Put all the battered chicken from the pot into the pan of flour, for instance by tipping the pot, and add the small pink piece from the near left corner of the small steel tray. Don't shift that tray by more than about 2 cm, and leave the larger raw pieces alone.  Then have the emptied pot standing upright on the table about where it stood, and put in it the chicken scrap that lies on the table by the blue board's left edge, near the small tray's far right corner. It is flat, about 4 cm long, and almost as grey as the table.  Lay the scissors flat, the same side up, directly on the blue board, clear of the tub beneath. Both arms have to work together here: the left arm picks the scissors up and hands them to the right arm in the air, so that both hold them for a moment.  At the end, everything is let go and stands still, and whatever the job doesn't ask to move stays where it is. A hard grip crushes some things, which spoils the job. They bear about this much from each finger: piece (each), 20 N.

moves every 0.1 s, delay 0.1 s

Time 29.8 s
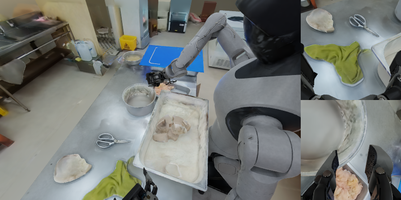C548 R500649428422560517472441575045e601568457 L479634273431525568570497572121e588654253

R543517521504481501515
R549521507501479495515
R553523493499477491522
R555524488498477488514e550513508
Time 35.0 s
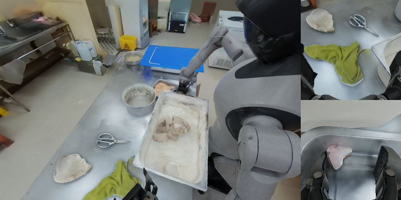C548 R552687411464563431409492540075e619586468 L479634273431525568570497572121e588654253

hold
R499500501500500500491
R496500503501500501491
R494500504501500501486
R494500503501500501491
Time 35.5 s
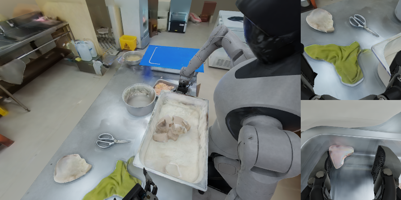C548 R551687412464563432409491540064e619586468 L479634273431525568570497572121e588654253

R494500503501500501488
R494499503501500501492
R493499504501500500488
R493499503501500500492
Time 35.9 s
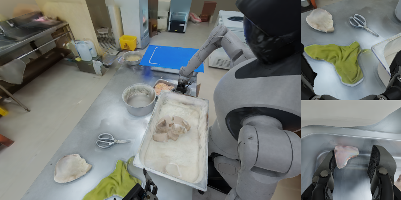C548 R549687413463564432409490540051e618586467 L479634273431525568570497572121e588654253

R496499502501500501495
hold
hold
hold
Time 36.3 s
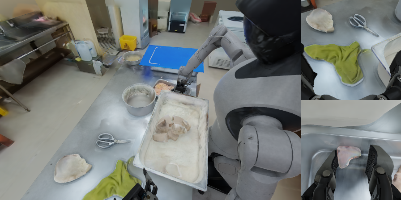C548 R548687414462564433409489540046e617586467 L479634273431525568570497572121e588654253

hold
R500500500500500500495
R500500500500500500495
R500500500500500500493
R500500500500500500493
R500500500500500500493
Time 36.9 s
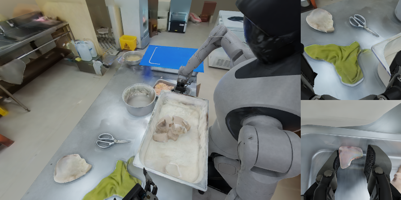C548 R548687414462564433409489540038e617586467 L479634273431525568570497572121e588654253

R500500500500500500493
R500500500500500500493
R500500500500500500493
R500500500500500500494
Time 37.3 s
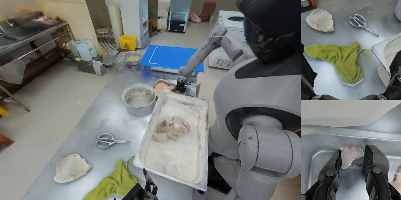C548 R548687414462564433409489540033e617585467 L479634273431525568570497572121e588654253

R500500500500500500495
R500500500500500500495
R502491503500500500506
R503482506
R497464510502501499500
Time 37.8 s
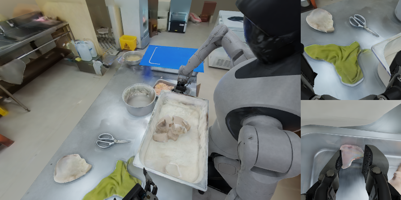C548 R548685414463564433409489540033e619584467 L479634273431525568570497572121e588654253

R491451513503501498500
R480436514505502499500e528479497
R475432517507502498500e520475494
R473429512508501498500
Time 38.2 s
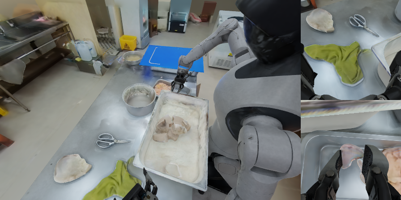C548 R544662420466571438409493542033e627573465 L479634273431525568570497572121e588654253

R475433509510501497500
R482453488514501494500
R489471469517502492500
R501490444520501488500e459442452
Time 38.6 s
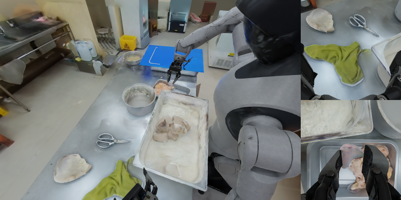C548 R536643416470582452411495545033e622556456 L479634273431525568570497572121e588654253

R503500433522501486500e449448441
R508518436518499488500
R509532447514498491500
R512553464507499493500
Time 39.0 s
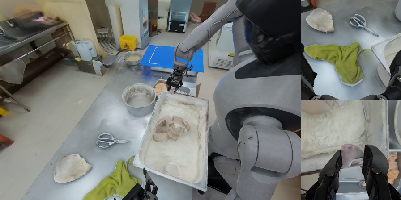C548 R536647392482595475413496548033e603543439 L479634273431525568570497572121e588654253

R512565474503498497500
R514566483501498497500e456538506
R513560486500499497500e462542509
R507541490
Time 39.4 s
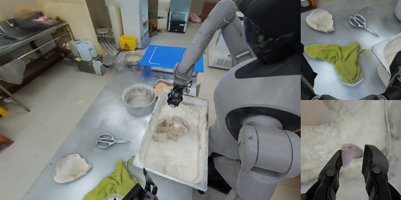C548 R539672385484596478412496547030e587550435 L479634273431525568570497572121e588654253

R504527495
R500513499500500499526
R501505499500500499526
R500501500500500500518
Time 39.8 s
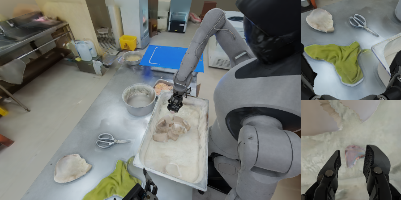C548 R540678384485596477412498547052e582556436 L479634273431525568570497572121e588654253

hold
hold
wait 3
R501489501
R501478502
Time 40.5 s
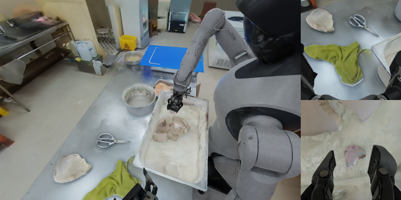C548 R541677384486596477412498547055e584554436 L479634273431525568570497572121e588654253

R501454505501501500500
R501436507
R496432514502501502500e550475516
R495438521503502502500e547485519
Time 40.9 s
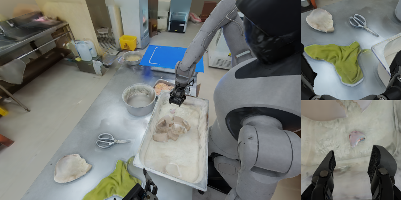C548 R542657388488597480412499547055e596546438 L479634273431525568570497572121e588654253

R490459538504504502500
R484476555506505502500
R483491568508507501500
R482497572508508502500e514515522
